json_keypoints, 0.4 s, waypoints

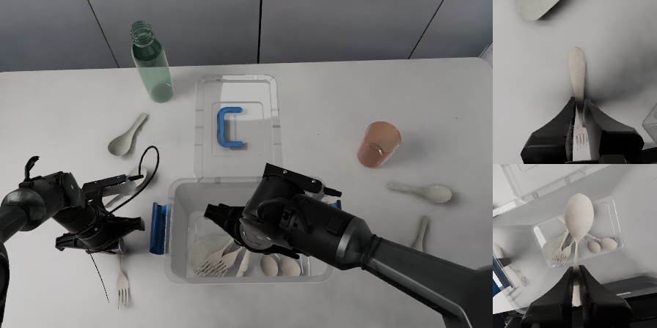R 208 -11 169, 11 7 -99, -37 -92 -11, 7. L 235 256 15, -17 -18 -97, 16 -97 15, 9. Camera 45 10 834, 40 -2 -92, -5 -100 0
{"right": {"points": [195.3, -19.6, 287.5, 212.9, 1.6, 170.0, 203.1, -22.9, 167.1]}, "left": {"points": [255.2, 277.7, 131.7, 237.0, 242.0, 17.7, 232.3, 270.2, 13.3]}}

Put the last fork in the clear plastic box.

{"right": {"points": [200.7, 14.4, 219.4, 209.6, 24.6, 99.8, 201.3, 6.4, 99.3]}, "left": {"points": [255.1, 275.5, 152.1, 235.1, 244.2, 37.6, 231.9, 263.7, 34.6]}}
